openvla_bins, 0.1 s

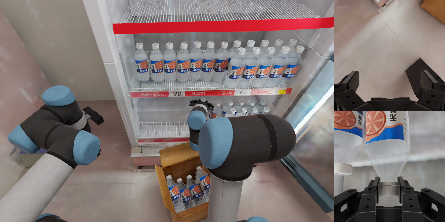R 206 -53 1003, 28 -34 90, -95 -23 21, 23. L -310 152 716, 2 68 73, 77 45 -45, 85. Camera 1216, -2 -67 -74

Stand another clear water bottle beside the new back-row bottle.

128 128 128 128 127 128 0 128 128 128 128 128 128 255
